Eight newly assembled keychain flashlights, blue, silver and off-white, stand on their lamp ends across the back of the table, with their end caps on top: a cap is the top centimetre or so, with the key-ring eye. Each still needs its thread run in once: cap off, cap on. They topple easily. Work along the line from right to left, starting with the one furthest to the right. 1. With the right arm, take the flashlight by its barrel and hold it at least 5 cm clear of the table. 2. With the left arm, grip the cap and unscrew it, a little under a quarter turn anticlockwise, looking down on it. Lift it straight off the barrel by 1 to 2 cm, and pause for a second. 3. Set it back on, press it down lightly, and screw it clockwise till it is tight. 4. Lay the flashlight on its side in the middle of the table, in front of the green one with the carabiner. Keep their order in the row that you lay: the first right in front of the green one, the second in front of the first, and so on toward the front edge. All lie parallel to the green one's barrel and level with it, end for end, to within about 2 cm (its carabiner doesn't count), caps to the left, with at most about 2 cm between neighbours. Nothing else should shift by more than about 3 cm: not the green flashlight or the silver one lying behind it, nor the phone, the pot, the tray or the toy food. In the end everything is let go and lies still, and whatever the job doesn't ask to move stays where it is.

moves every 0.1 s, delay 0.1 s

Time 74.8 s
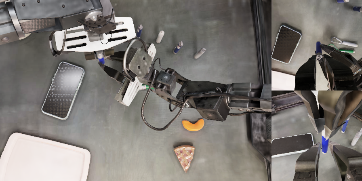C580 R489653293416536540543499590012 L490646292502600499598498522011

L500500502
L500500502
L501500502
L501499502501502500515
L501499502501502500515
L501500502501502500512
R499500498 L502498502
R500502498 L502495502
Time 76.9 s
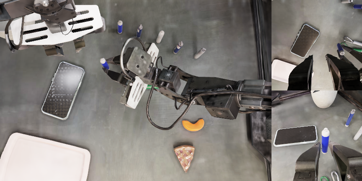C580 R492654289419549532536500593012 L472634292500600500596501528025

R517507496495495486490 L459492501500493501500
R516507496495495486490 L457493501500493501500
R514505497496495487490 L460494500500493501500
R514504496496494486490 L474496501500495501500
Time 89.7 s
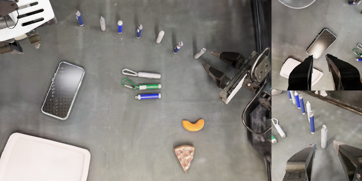C580 R560665300428535560564499577031 L454631292498600501593502538025

R488506511
R491505508
R493506506
R494507504
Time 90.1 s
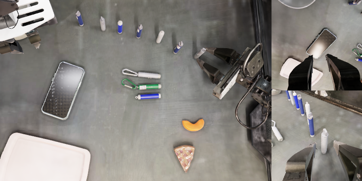C580 R557667303428535560564499577031 L454631292498600501593502538025

R495508504
R495508504
R496506504
R496503503
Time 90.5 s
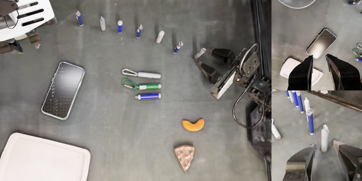C580 R557670303428536560564499577031 L454631292498600501593502538025

R496500503
R497500502
R497500502
R497500502
R497500502
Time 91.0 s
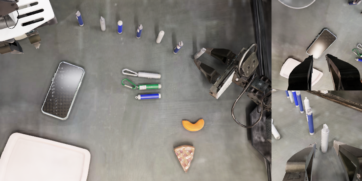C580 R556670304428535560564499577031 L454631292498600501593502538025

hold
hold
hold
hold
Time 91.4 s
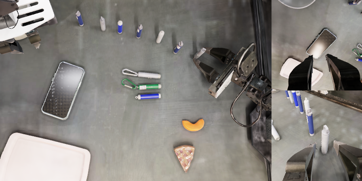C580 R556670304428535560564499577031 L454631292498600501593502538025

R500499499500500500468
R500499500500500500468
R499500499499499500482
R499500499500500500489
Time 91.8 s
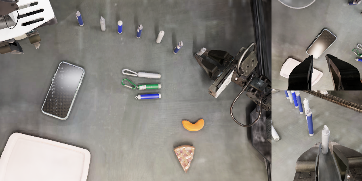C580 R556670304428535560564499577012 L454631292498600501593502538025

R500500499500500500489
R500500499500500500489
R499493497
R500487494
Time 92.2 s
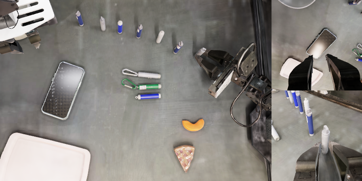C580 R556670304428535560564499577012 L454631292498600501593502538025

R495474489503497502490
R493467485505495503490
R494474488505496502490
R483481490504495501490
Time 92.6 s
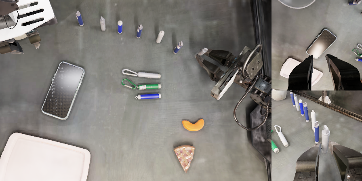C580 R553661301425530559561497579012 L454631292498600501593502538025

R473486491503494501490
R465485492503493502490
R460489494503493501490 L511502500
R458492496502494500490 L523502500
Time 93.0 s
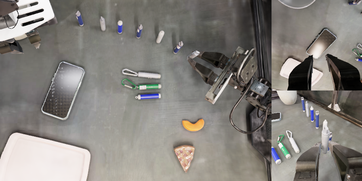C580 R545657298421528554555495583012 L455631292498600500593502538025

R457494497501495500490 L530503500
R456494497500496500490 L533503499
R456496497499497499490 L533503499
R456497497499497499490 L533503500
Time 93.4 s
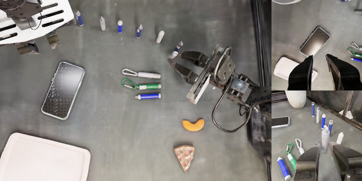C580 R531655297418528550550493586012 L464632292498600500593502538025

R456497496498497499490 L533504500
R456496497498497499490 L534503500
R456496496498498499490 L533503500
R456497496498498499490 L532504499
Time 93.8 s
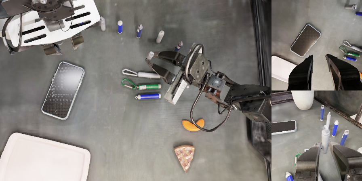C580 R516654296417531547547494588012 L474634293498600500593502538025

R455496496497498500490 L532505499
R458495497497498500490 L530505499
R470495497 L522503499
R474495497 L516501499
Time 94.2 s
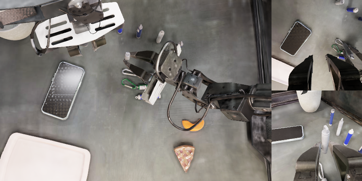C580 R503654295417533544545496589012 L484636293497600500593502538025

R475495498499499501490 L512501499
R476494498498499501490 L511501499
R479494498 L509500499
R482495498 L508499499
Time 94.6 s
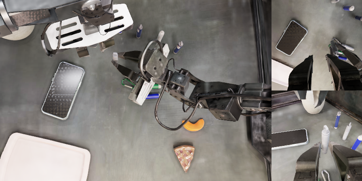C580 R496654294417535543545497589012 L487637293497600500593502538025

R484494497499499501490 L507500499
R486495498 L507499498
R487494499 L507499498
R486494498 L507499499
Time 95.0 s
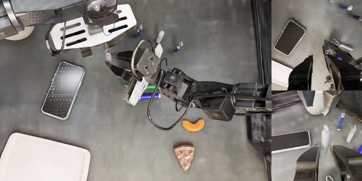C580 R493654294417536542544498590012 L489638293497600500593502538025

R487494498499499501490 L506499499
R490494498 L505498498
R493495498 L503498498
R494493500 L503497498
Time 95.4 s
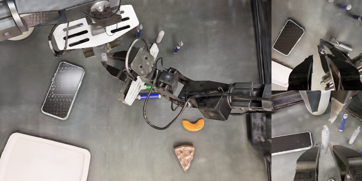C580 R490654293417537541544499590012 L490638293497600500593502538025

R494493499 L503497499
R494494499 L503498499
R494494499 L502498499
R496495499
R497497499
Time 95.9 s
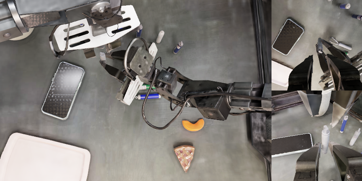C580 R489653293416536541544499590012 L491638293498600501593502538025

R498498499
hold
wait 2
L500505501500500498500
L500508500
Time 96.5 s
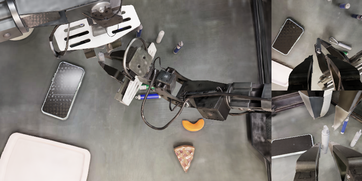C580 R489652293416536541543499590012 L491638293498600501593501538025

L498511500499500498500
L496508500
L496506501
L496505501
